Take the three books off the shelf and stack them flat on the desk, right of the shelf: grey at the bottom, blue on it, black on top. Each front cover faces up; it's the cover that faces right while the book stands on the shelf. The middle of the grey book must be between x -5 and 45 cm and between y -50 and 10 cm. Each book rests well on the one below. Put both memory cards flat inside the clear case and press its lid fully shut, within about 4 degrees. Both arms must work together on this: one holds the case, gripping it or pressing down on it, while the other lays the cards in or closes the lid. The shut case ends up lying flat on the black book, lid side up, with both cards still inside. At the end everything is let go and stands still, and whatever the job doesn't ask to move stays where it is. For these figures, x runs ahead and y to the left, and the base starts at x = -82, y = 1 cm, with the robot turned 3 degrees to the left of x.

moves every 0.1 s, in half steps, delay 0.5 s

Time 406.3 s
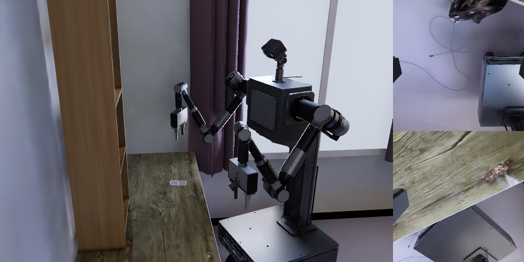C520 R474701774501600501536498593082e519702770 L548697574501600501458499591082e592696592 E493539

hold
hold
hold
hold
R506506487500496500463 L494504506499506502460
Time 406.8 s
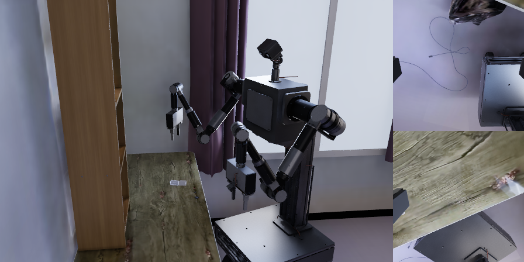C520 R470701772501600501534498594082e514702768 L546697573501600501457499590082e590696592 E493539

R511512474500492500463 L487508513501512504460
R521526444500484500487 L472518531501526511460
R528536419500476500500 L458524543501536515460
R538544401499470497500 L450530553500544517472
R540546395499470497500 L448532558502548520491
R541546394498470499500 L447534560502550520500
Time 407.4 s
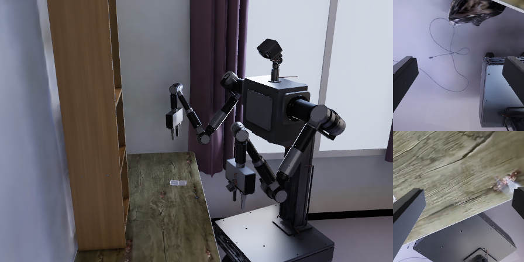C520 R470702770501600502532498595049e518702766 L545698574499600501460499592046e591697592 E493539

R542548396498468499500 L446536560500550519500
R542548396501468498500e547512497 L447536560502548520500
R542546396501470498500e531514509 L449536561504548520500
R536548400500470500500 L454538565505544521500
R539548399500468500500 L457540570507542522500e529526527
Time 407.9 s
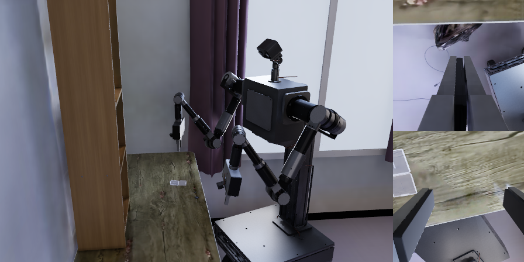C520 R479715742500600501504499600047e535705757 L529706589481598507507494600000e597702595 E493539

R542546396500468500500e516502497 L461542575512540525500e536532536
R540546395500470500500e499502502 L466544581518536527500
R536548400500470500500 L473546584522532529500
R537546399501470498500 L476548587524530529500
R538542403501470498500e488488485 L481550591530528529500
